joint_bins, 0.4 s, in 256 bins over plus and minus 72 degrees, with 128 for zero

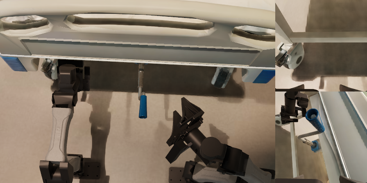R joints 75 45 93 -54 33 -64, 158 -145 487, 74 67 -8, 31 -24 92, 74. L joints 0 71 71 -42 -1 1, 333 252 227, 74 2 -67, 0 -100 -2, 74. Camera -201 -25 1618, 34 2 -94, 5 -100 0

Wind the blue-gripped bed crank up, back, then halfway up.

150 143 147 121 143 104 254 128 128 128 128 128 128 254
